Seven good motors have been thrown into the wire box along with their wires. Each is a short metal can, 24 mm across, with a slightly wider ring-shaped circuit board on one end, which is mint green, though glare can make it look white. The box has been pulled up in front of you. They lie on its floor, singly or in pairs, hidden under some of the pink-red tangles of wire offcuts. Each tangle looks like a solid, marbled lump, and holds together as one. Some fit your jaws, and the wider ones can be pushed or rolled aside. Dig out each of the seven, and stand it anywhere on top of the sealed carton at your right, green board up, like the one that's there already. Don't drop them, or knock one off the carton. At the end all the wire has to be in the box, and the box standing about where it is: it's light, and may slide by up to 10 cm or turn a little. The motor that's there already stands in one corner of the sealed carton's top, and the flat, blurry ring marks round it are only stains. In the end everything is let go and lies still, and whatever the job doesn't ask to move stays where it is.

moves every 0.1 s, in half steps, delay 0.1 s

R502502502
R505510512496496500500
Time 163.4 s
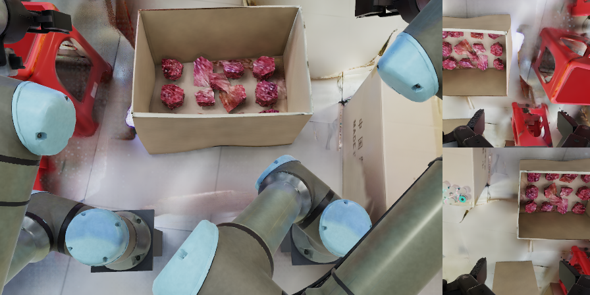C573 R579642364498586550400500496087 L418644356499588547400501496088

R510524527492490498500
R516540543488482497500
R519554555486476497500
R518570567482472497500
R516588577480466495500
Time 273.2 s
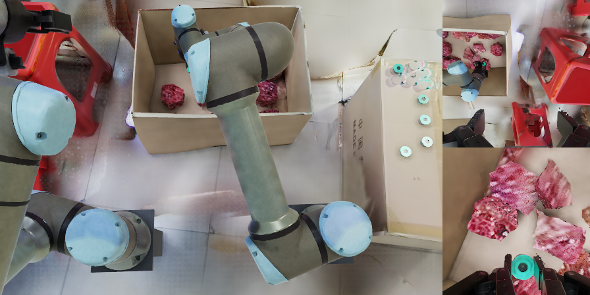C573 R473807426499600499549499413029 L418644356499588547400501496088

R597428457
R599428456
R599430456
R597430455
R597432455
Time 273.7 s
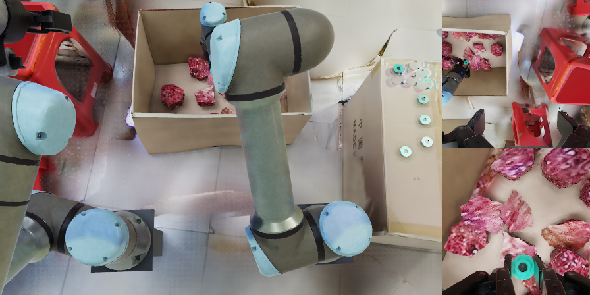C573 R498790415499600499549499413029 L418644356499588547400501496088

R597430453
R597430453
R595430451
R595432451
R597432451
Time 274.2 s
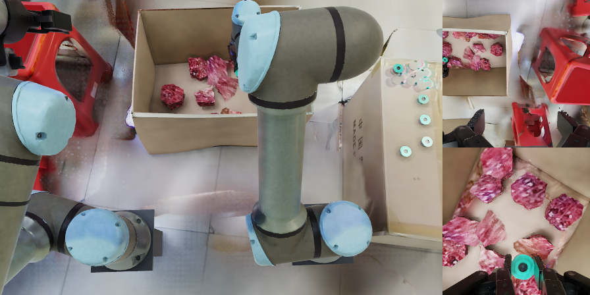C573 R520774403499600499549500413029 L418644356499588547400501496088

R597432451
R597432449
R595432449
R595432449
R595432449
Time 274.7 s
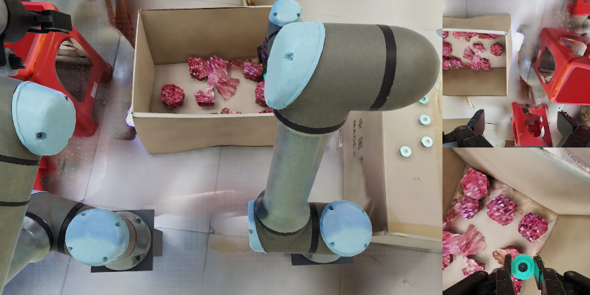C573 R540761393499600499549500413029 L418644356499588547400501496088

R597432447
R597432447
R597434449
R595434449
R595434449
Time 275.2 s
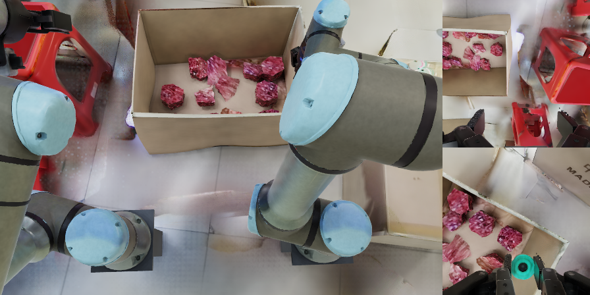C573 R563745381499600499549500413029 L418644356499588547400501496088

R595432447
R587438453
R579444458
R545468477
R521488489
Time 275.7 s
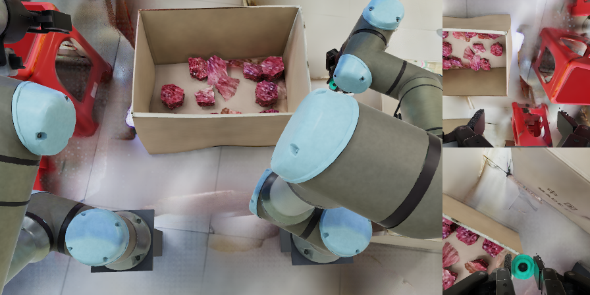C573 R584730369499600499549500413029 L418644356499588547400501496088

hold
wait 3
R514504497
R557512485
R610524464
R656536441
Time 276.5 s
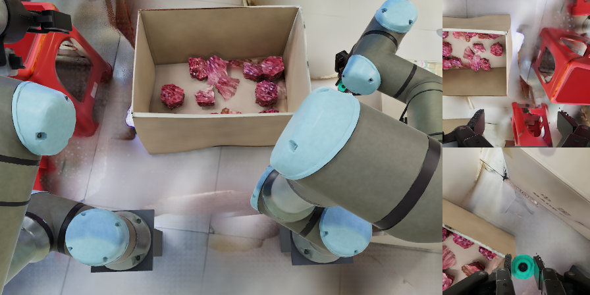C573 R592730367499600500549500413029 L418644356499588547400501496088

R673542416
R670542398
R649538390
R616530402
R572520432
